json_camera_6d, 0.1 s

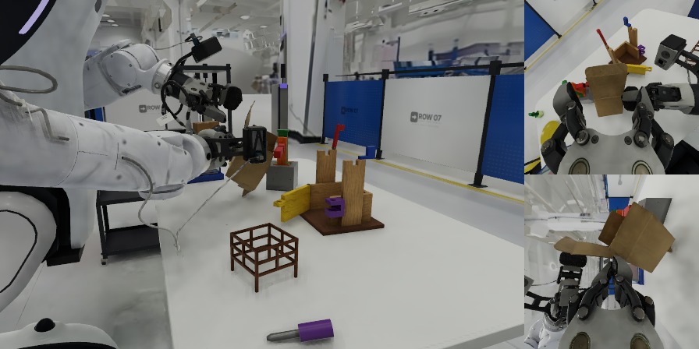R -64 -69 759, 41 -22 89, 1 97 24, 0. L -65 -146 759, 90 43 -8, -31 50 -81, 95. Camera 267, 0 -97 -24
{"right": {"position": [-0.064, -0.069, 0.759], "rotation": [0.913, 0.088, -0.398, 0.009, 0.972, 0.237], "gripper": 0.000}, "left": {"position": [-0.065, -0.146, 0.759], "rotation": [0.309, -0.750, -0.584, -0.314, 0.499, -0.807], "gripper": 0.095}}

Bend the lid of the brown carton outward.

{"right": {"position": [-0.064, -0.069, 0.759], "rotation": [0.913, 0.088, -0.397, 0.010, 0.971, 0.238], "gripper": 0.000}, "left": {"position": [-0.044, -0.139, 0.757], "rotation": [0.304, -0.749, -0.589, -0.305, 0.509, -0.805], "gripper": 0.096}}
